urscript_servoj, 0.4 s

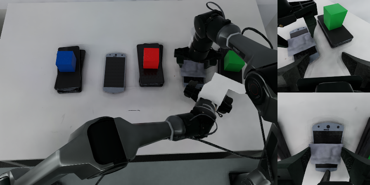R joints 16 121 -85 -3 60 22, 392 -189 20, 3 -2 -100, -10 -100 2, 81. L joints -73 137 -104 62 35 -88, 292 -228 23, 66 -35 -67, -48 -88 -1, 93. Camera -13 11 728, 40 -2 -92, -2 -100 1
servoj([0.2827, 2.1186, -1.4917, -0.0534, 1.0385, 0.3817]) # right
rq_move(35) # right
servoj([-1.2674, 2.3922, -1.8112, 1.0836, 0.6058, -1.5277]) # left
rq_move(2) # left

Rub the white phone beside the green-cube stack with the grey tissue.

servoj([0.2332, 2.2736, -1.7994, -0.0493, 1.1614, 0.3253]) # right
rq_move(45) # right
servoj([-1.2687, 2.4194, -1.7983, 1.0579, 0.6001, -1.5314]) # left
rq_move(0) # left
